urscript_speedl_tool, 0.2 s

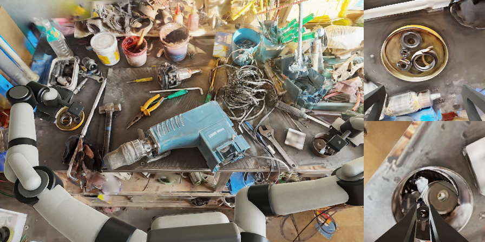R 536 864 339, -20 97 -16, -64 -1 77, 14. L -477 815 462, -16 99 5, -35 -1 -94, 89. Camera 906, -1 89 45, 100 2 0

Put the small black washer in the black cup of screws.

speedl(in_tool([-0.008, 0.000, 0.025, 0.01, -0.01, 0.01]), a=5) # right
rq_move(255) # right
speedl(in_tool([0.000, 0.000, 0.000, 0.00, 0.00, 0.00]), a=5) # left
rq_move(0) # left
